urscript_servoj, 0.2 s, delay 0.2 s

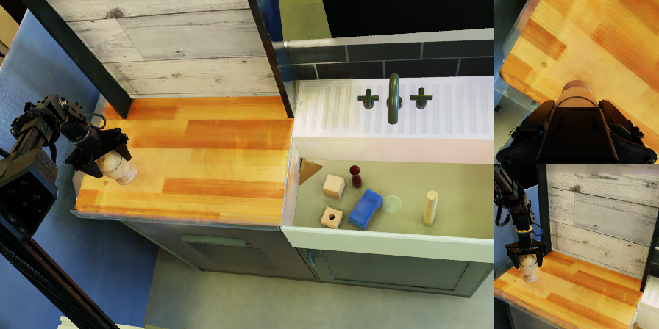R joints 36 28 5 1 55 -4, 300 216 182, -1 0 -100, 63 -77 0, 49. Camera 31 -258 828, 38 32 -87, 19 -95 -26
servoj([0.6251, 0.4934, 0.0870, 0.0206, 0.9616, -0.0764])
rq_move(30)

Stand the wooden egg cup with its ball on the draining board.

servoj([0.2998, 0.4252, 0.1755, 0.0284, 0.9411, -0.1208])
rq_move(220)
